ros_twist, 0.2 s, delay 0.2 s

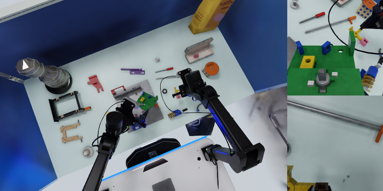R 366 -292 98, 30 2 -95, -5 -100 -4, 14. L 347 -46 172, 30 -79 -54, -74 -55 38, 68. Camera 284 -35 968, 14 -6 -99, -37 -93 0

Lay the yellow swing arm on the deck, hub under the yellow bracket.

right_twist: {linear: {x: 0.015, y: 0.039, z: 0.092}, angular: {x: 0.04, y: -0.04, z: 0.10}}
right_gripper: {position: 0.000}
left_twist: {linear: {x: 0.000, y: -0.011, z: -0.010}, angular: {x: 0.03, y: -0.27, z: -0.14}}
left_gripper: {position: 0.027}
